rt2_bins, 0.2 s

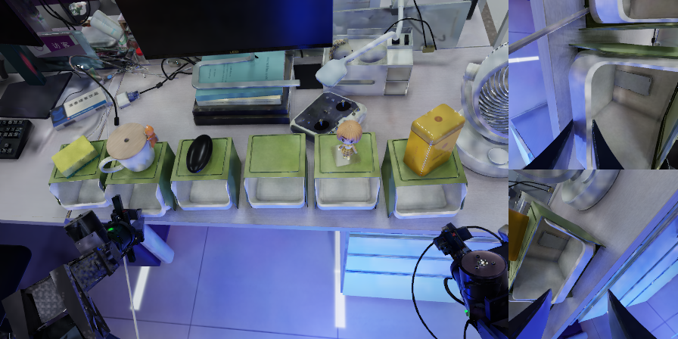R 306 -244 96, 85 -6 -52, -47 -54 -70, 53. L 371 464 55, 78 0 -63, 63 2 78, 18. Camera 13 7 852, 51 19 -84, 8 -98 -17

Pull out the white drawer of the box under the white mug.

0 136 135 125 153 135 117 120 113 127 128 127 129 128 212
